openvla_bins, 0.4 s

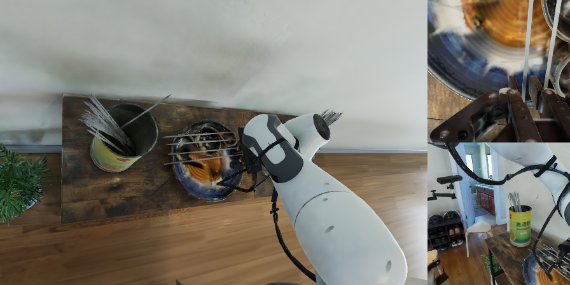R 82 46 882, -52 25 81, -19 -97 17, 19. Camera 769, 49 -23 -84

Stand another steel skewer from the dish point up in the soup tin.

128 128 128 128 128 128 54
